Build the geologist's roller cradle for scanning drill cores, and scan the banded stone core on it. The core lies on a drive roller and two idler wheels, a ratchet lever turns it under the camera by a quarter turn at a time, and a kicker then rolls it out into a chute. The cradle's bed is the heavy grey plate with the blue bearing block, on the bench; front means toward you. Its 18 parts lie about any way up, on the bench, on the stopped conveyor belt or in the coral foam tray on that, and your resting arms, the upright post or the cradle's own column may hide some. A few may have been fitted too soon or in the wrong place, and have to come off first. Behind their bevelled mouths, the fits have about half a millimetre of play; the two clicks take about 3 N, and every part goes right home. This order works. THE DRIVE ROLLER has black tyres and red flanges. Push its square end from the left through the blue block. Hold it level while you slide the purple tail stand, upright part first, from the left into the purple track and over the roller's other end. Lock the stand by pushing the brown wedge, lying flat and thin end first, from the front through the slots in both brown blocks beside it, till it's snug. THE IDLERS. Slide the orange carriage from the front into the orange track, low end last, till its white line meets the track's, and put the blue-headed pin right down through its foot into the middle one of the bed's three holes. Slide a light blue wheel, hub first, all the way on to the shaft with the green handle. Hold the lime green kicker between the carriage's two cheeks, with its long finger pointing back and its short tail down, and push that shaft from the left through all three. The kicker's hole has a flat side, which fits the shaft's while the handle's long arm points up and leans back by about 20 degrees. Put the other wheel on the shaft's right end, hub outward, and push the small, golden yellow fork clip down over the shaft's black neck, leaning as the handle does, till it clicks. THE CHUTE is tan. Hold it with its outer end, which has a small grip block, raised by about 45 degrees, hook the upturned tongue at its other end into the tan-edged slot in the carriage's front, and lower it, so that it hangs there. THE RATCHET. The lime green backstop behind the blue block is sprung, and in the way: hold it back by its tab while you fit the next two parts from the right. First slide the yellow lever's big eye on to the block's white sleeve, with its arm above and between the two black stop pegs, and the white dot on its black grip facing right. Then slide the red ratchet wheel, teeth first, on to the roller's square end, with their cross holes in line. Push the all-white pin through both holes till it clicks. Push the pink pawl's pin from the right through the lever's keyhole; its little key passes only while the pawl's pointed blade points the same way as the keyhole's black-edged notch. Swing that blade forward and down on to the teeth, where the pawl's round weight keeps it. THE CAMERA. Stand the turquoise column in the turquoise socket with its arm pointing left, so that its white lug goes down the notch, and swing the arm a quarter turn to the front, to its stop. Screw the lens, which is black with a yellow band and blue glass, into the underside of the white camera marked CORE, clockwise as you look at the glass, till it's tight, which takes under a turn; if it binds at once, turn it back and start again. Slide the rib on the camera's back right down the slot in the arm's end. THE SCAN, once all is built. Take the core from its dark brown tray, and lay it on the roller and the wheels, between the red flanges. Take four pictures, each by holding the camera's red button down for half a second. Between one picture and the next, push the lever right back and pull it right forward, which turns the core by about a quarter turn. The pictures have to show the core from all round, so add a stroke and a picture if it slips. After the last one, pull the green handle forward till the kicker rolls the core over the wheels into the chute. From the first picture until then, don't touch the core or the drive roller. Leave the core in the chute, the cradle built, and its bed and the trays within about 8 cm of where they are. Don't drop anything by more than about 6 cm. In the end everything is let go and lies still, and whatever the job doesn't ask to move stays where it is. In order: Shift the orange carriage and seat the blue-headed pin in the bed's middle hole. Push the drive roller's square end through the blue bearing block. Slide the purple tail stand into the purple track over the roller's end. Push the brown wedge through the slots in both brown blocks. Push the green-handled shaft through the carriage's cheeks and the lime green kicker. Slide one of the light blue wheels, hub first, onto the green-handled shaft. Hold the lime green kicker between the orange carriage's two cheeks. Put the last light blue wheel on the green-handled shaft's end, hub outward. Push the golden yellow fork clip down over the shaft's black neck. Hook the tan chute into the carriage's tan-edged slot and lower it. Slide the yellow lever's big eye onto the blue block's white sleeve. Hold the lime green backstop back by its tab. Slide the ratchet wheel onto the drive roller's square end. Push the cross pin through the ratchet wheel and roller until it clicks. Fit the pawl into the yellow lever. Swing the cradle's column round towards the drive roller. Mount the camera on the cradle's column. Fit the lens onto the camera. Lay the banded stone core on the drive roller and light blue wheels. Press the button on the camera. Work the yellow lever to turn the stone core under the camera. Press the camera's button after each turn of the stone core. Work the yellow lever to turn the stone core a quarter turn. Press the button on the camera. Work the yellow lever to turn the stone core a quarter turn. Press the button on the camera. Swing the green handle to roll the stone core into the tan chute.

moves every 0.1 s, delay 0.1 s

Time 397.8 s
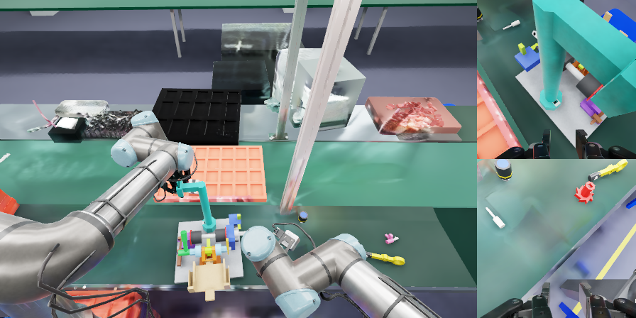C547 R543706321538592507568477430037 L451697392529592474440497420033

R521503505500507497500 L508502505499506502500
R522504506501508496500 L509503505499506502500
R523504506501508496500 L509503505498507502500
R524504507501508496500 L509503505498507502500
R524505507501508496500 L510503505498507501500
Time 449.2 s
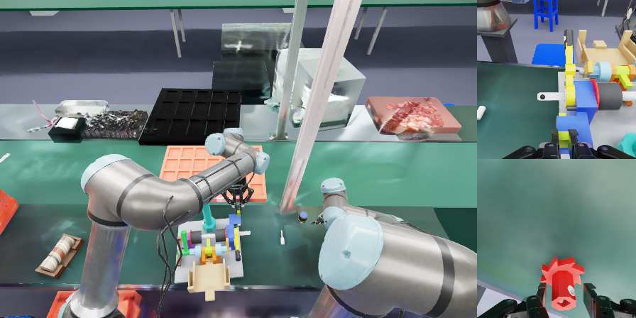C547 R606737347533584457579500561046 L501719384506573432400499491014

R500502498499500500460
R500501499499500500460
R500501499500500500460
hold
R500500499500500500468
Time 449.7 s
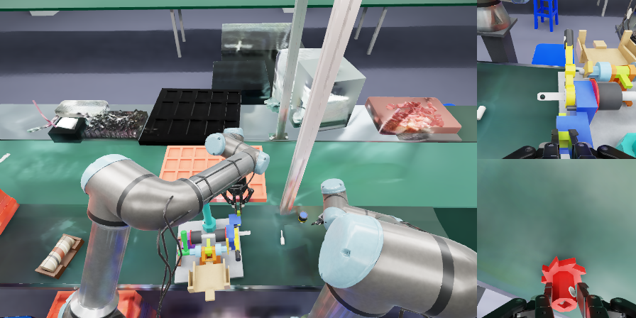C547 R606737347534584457579500561027 L501719384506573432400499491014

R499500500500500500473
R499500499500500500473
R499500499500500500473
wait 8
R499494500
R499488500
R499482500
R499478501
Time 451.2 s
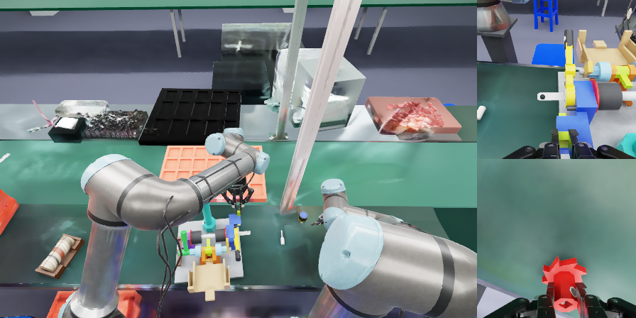C547 R606735346534584457579500561027 L501719384506573432400499491014

R499481501
R494483502501499504490
R489485503501498507490
R484486505502497510490
R481487505502496512490
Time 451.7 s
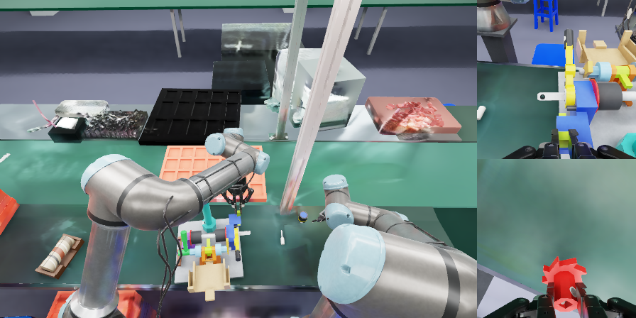C547 R603730346530585458578503562027 L501719384506573432400499491014

R483489505502497511490
R482491505502496511490
R480493505502496512490
R478494505503496513490
R476495506503495514490
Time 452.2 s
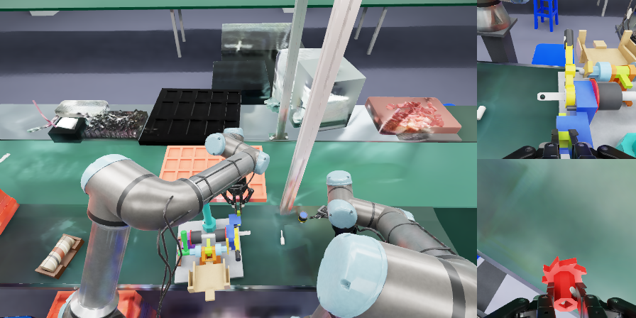C547 R598728347522589459575511565027 L501719384506573432400499491014

R481496505503496512490
R481496505503496512490
R480497505503496512490
R478496505503496513490
R476496506504495514490
